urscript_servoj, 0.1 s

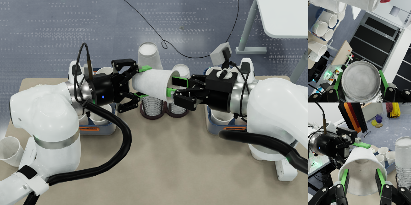R joints 30 -26 1 -132 87 146 -73, 461 -40 433, 41 87 -25, 81 -48 -35, 56. L joints -43 -20 10 -129 -93 152 -10, 497 20 412, 43 -87 -26, 51 0 86, 68. Camera 0 -4 1058, 55 1 -83, 0 -100 -2
servoj([0.5258, -0.4480, 0.0215, -2.3009, 1.5173, 2.5552, -1.2698]) # right
rq_move(96) # right
servoj([-0.7564, -0.3464, 0.1712, -2.2442, -1.6270, 2.6534, -0.1826]) # left
rq_move(60) # left

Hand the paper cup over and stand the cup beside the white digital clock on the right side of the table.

servoj([0.5294, -0.4403, 0.0273, -2.2973, 1.5230, 2.5617, -1.2753]) # right
rq_move(95) # right
servoj([-0.7624, -0.3472, 0.1671, -2.2430, -1.6262, 2.6451, -0.1855]) # left
